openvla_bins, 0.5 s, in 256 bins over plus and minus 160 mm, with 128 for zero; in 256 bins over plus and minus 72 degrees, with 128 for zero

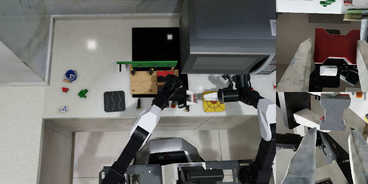R 336 28 1256, -93 8 35, 36 26 89, 35. L 274 31 1271, 88 13 46, 0 -96 28, 43. Camera 1336, 0 -28 -96

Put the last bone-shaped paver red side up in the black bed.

128 128 128 128 128 128 91 116 116 132 157 117 135 0
